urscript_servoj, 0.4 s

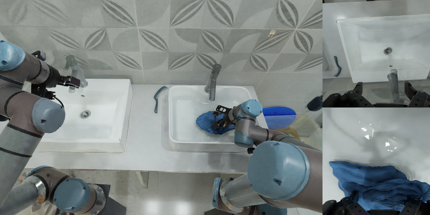R joints 77 -93 142 -153 -77 -41, 426 -278 62, 28 17 -94, -50 86 0, 88. L joints 72 -126 112 -102 -80 -15, 375 439 409, 47 2 -88, 0 100 3, 87. Camera -95 28 970, 56 3 -83, 5 -100 0
servoj([1.3390, -1.6148, 2.4869, -2.6786, -1.3488, -0.7204]) # right
rq_move(0) # right
servoj([1.2565, -2.1989, 1.9608, -1.7832, -1.4019, -0.2571]) # left
rq_move(0) # left

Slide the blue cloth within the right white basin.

servoj([1.3375, -1.5961, 2.4969, -2.7032, -1.3474, -0.7220]) # right
